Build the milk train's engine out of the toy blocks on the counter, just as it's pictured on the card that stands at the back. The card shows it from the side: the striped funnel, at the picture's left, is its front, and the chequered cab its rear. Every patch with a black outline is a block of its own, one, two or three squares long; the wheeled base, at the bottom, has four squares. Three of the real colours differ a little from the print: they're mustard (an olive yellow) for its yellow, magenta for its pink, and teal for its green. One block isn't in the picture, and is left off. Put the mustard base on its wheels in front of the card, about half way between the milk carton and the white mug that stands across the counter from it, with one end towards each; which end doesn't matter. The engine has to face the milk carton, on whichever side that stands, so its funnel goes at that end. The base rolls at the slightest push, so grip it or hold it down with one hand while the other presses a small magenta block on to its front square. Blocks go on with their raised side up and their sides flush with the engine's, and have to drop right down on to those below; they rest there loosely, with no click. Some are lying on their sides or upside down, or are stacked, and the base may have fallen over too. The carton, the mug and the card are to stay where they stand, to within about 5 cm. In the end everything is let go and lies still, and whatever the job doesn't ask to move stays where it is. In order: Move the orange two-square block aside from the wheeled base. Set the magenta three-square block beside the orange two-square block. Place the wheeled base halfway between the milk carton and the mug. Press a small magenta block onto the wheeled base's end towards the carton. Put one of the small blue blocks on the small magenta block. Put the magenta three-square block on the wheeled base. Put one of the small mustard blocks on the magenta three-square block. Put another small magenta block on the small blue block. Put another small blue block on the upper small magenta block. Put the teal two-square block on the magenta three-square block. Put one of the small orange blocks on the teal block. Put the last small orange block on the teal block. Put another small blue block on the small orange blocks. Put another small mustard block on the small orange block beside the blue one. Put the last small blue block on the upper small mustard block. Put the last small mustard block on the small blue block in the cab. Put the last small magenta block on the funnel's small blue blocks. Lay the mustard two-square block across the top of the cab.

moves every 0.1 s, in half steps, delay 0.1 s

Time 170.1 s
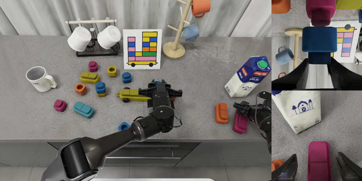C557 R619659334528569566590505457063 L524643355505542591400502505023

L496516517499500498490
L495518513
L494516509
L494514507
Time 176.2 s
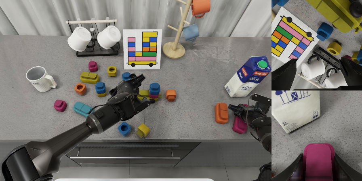C557 R622671338529569566589505455042 L489641351501561579428556459060

R498484501500498502460 L474492488492482449500
R497466503501496502460 L478492488494482447500
R487438501501494502490 L484494490495484452500
R483414496504492499490 L492494492497486454500
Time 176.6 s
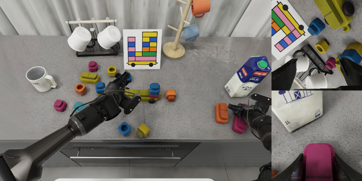C557 R620669339525571565590506458042 L480641348503564577448567447060

R483404492505492497490 L498494493498490458500
R470408497503484495490 L501494494498490458500
R456416504503478497490 L501494494498490458500
R449424508503476497490 L503494495497490460500
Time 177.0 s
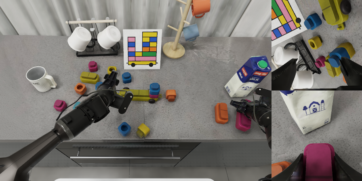C557 R615657337520572567594506465042 L474641345505565576465573441060

R439436522503470497490 L503496495498490458500
R434446533503466497490 L504496493500488457500
R438454534503468497490 L507494496500490459500
R435460540502470499490 L509494496500490459500
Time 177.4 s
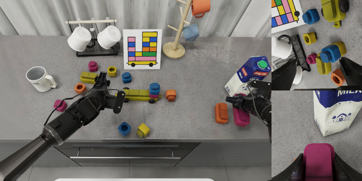C557 R604650341508572569598505483042 L469641342507565575483575436060

R430466543502468500490 L509492496500490459500
R434468542504470501490 L511494498500490459500
R428470540504470501490 L511494498502488459500
R422470541504468501490 L511494498502488457500
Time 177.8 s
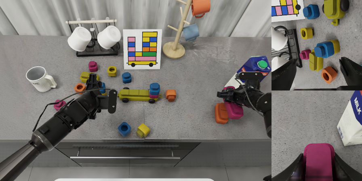C557 R593647347496573568600504501042 L465641339509566575499575434060

R427470536503470503490 L513494499502488457500
R424472535503470503490 L513492499502488457500
R418472532503468503490 L513492499502488457500
R421472530505470503490 L514492501502490457500
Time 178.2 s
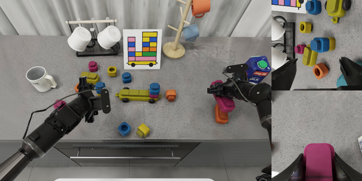C557 R581645352485574565598504519042 L461641336510565575517573434060

R415472527505468503490 L514492501504490458500
R412470524505468503490 L516492504504488458500
R415470520505470503490 L516490504504488458500
R414470516505468505490 L516490504504488458500
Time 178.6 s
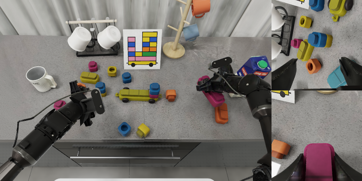C557 R568644356473575561593503537042 L457642333512564576533570436060

R408470515505468505490 L516490504505488456500
R411470511507468506490 L517490506506488458500
R408468506507468506490 L517488508506488458500
R405468502507466506490 L517488508507486456500
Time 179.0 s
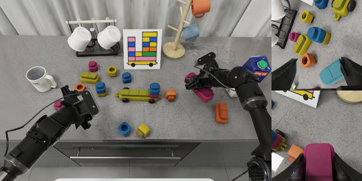C557 R555643359463575555584503554042 L453642330513563577548564440060

R407468500507468506490 L517488508506488458500
R406470496506468508490 L517488508507488456500
R403470491504468507490 L514486510507486456500
R406468487504468507490 L516486512508486457500
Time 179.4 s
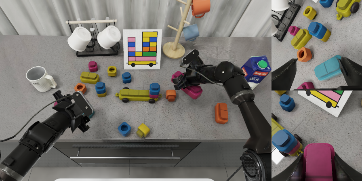C557 R541643359454575547573502568042 L451643327514561578562556445060

R405466483506468508490 L516484512508486457500
R402468478506466510490 L514486512508486457500
R407468477506466510490 L513484514510486459500
R406468471506466510490 L513484514510486459500
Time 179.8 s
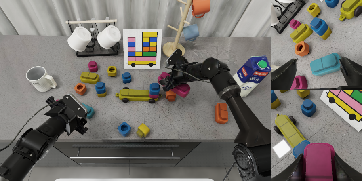C557 R526643357446575538559502580042 L448644324514559579574547451060

R405468467506466510490 L513484514510486459500
R408466465505468512490 L513482515510488459500
R409466461505466512490 L513482515510486459500
R408468455505466512490 L512482517512486460500
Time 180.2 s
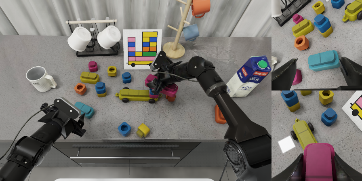C557 R513644354439574529544501590042 L445645321515558580584536459060

R412468454505466512490 L512482517512486460500
R413472450503466511490 L510482519513486462500
R412474446503466513490 L510482519511486462500
R415476444503466513490 L510482519512486460500
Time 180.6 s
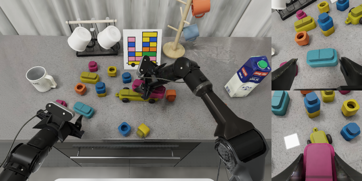C557 R500646348435574518527500596042 L443646319514555582591526467060

R425490445503468513490 L510482519511486462500
R434502449503470511490 L510482519511488464500
R445508454503476511490 L509482521510488467500
R458504463502482511490 L513480524511492472500
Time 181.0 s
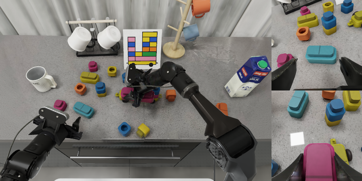C557 R489652342433573507510499599042 L441647316513554583595516474060

R473500477502490511490 L514480526511492474500
R484494490500494510490 L514480528512494476500
R489490495500496510490 L514478528512494478500
R491486496500496510490 L514478528511496480500
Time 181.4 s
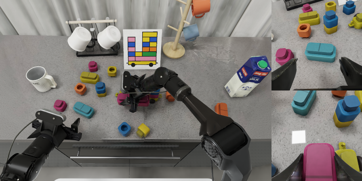C557 R487659341433574504505499600042 L441648315513553584597511478060

R493480494499498512490 L514478528511496480500
R494478492499498512490 L513478530511498482500
R495476495499500512490 L515480530511498482500
R497476495498500510490 L515478530510498484500
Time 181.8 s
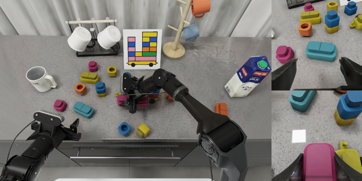C557 R486662342433574504503498600042 L440648315513553584598508480060

R497474495498500510490 L515478530510496484500
R496470493498500510490 L515476530510498484500
R496462493499500512490 L515478530512498484500
R496458491499500512490 L517478531512500486500
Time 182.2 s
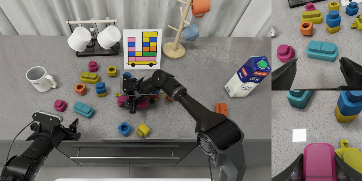C557 R486665343434575503503499600042 L440648314512553584598507481060

R496456491499500512490 L517478531510500486500
R497456489499500512490 L516478529510500486500
R497456489499500512490 L511478523511500490500
R497460489500500510490 L506478518511500497500
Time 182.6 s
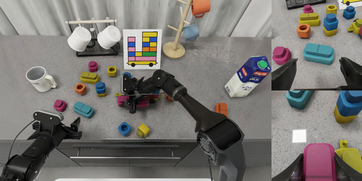C557 R486663343432573503504499600042 L442647316515551585598502481060

R498470489501498506490 L503482513509500498500
R500484492 L500488508
R499494496 L499494504
hold
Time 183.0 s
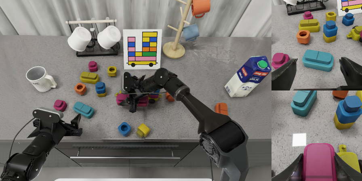C557 R486660342430571503503499600042 L442645318516547587598502481060

hold
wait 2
R498496526498500501490
R495492546
R497496547496500501490
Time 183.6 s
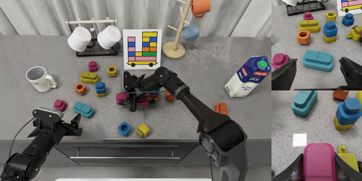C557 R485658345429570502502499600042 L442645318516547587598502481060

R502504542
R504508536494500499490
R504506534
R504506526
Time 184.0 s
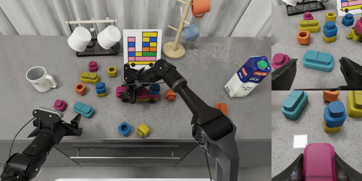C557 R485658351428570500502501600042 L442645318516547587598502481060

R505504522
R504504519
R505502520498500500490
R504502515
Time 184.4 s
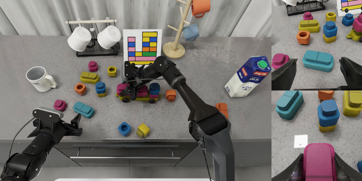C557 R485659354428570500502502600042 L442645318516547587598502481060

R508508510
R509510504500498500490
R508510502
R506508501
